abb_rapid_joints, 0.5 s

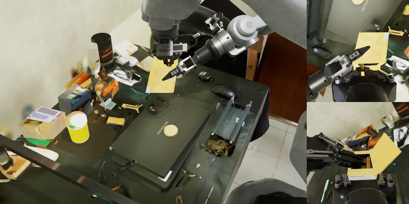R joints -32 39 -30 110 102 -10 15, 495 -14 131, 60 65 -47, 24 -71 -66, 64. L joints 125 72 -70 -93 70 -23 -14, 500 -46 169, 12 -43 -89, 91 42 -8, 9. Camera 159 675 771, 35 -63 -70, -87 -49 0
T_ROB_R: MoveAbsJ [-31.7,38.7,-30.3,110.4,102.1,-10.2,14.6], vmax, fine, tool0;
T_ROB_R: g_MoveTo 64.3;
T_ROB_L: MoveAbsJ [125.1,72.1,-70.2,-92.9,70.0,-23.4,-13.9], vmax, fine, tool0;
T_ROB_L: g_MoveTo 8.7;

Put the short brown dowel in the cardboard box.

T_ROB_R: g_MoveTo 23.5;
T_ROB_L: MoveAbsJ [125.1,71.9,-70.5,-93.0,70.1,-23.5,-13.8], vmax, fine, tool0;
T_ROB_L: g_MoveTo 19.8;
